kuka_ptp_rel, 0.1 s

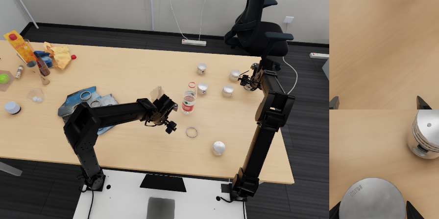R joints -13 133 110 -28 0 -1, 577 -450 37, 57 -14 -81, -24 -97 0, 58. L joints -45 100 66 -30 -5 -7, 290 24 50, 33 -26 -91, -61 -79 0, 72. Camera -158 1 867, 54 3 -84, 6 -100 1

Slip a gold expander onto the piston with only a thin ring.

R: PTP_REL {A1 0.00, A2 -0.18, A3 -0.08, A4 -0.05, A5 -0.02, A6 0.01}
R: GRIP(72.1)
L: PTP_REL {A1 1.18, A2 -0.93, A3 -0.91, A4 -0.02, A5 0.07, A6 -0.05}
L: GRIP(72.3)
